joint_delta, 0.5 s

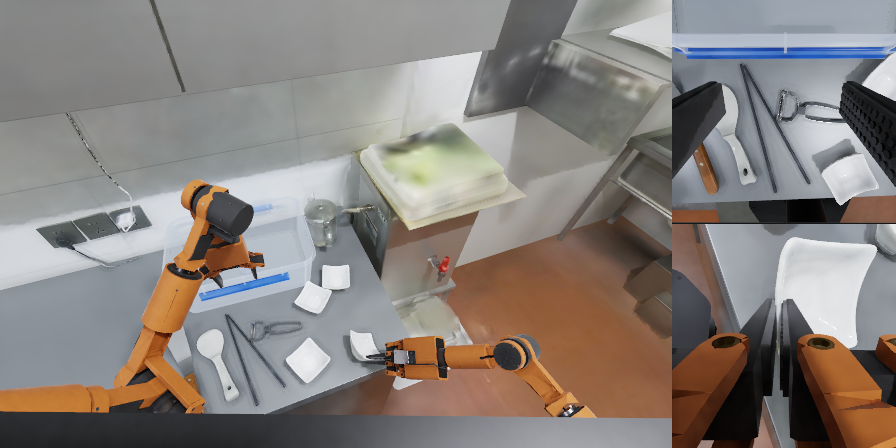R joints 109 -67 -122 -86 63 60 -77, 354 -87 43, 23 67 -70, 96 -3 29, 3. L joints -111 -105 123 -106 11 125 -46, 483 239 196, 18 6 -98, 30 -95 -1, 73. Torso joints 36. Base. Camera 53 -3 846, 69 1 -73, 1 -100 0

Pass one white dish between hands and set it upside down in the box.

R494548546392529561561497 L532548370374314455536490 B500500500
